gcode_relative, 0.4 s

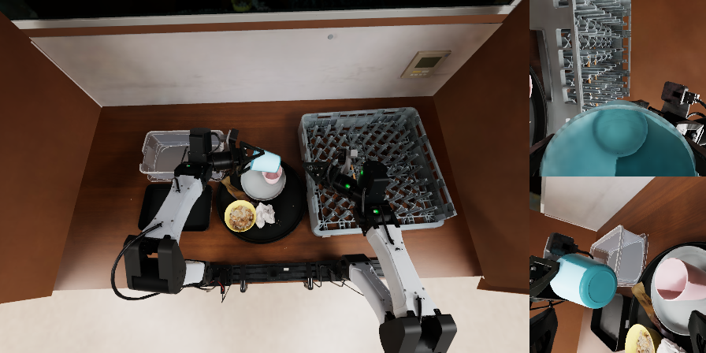R 302 -122 246, 61 73 -31, 12 -47 -88, 87. L 349 44 242, 19 -94 -27, 0 -28 96, 75. Camera 35 25 895, 36 0 -93, -4 -100 -1

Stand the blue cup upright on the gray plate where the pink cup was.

T1 G91 G1 X-11.6 Y-24.2 Z-0.6 A-13.2 B-7.0 C-5.6 S88.1
T2 G91 G1 X4.8 Y3.6 Z-3.5 A12.4 B-7.6 C-9.2 S34.7
